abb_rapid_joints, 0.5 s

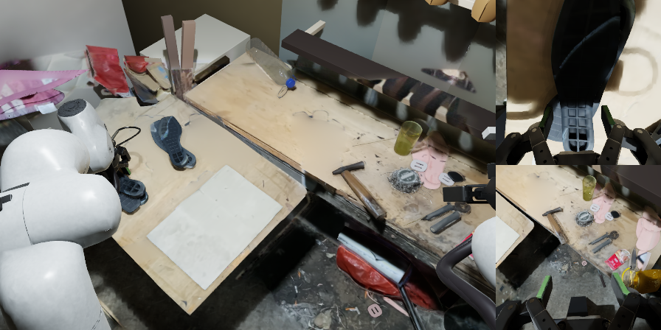R joints -3 -62 -8 -159 -4 126 -4, 348 -369 391, 47 -1 -88, -2 -100 0, 86. L joints 17 33 -2 -109 -3 140 -46, 607 453 38, -1 -6 -100, 91 -42 2, 71. Camera -29 80 1087, 55 -1 -83, -3 -100 0
T_ROB_R: MoveAbsJ [-3.4,-61.8,-7.8,-159.4,-4.0,125.6,-4.2], vmax, fine, tool0;
T_ROB_R: g_MoveTo 85.6;
T_ROB_L: MoveAbsJ [16.9,32.7,-2.2,-108.9,-2.8,140.0,-46.3], vmax, fine, tool0;
T_ROB_L: g_MoveTo 70.8;

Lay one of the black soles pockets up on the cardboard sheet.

T_ROB_L: MoveAbsJ [17.2,32.3,-2.5,-110.2,-3.2,141.7,-45.1], vmax, fine, tool0;
T_ROB_L: g_MoveTo 31.0;
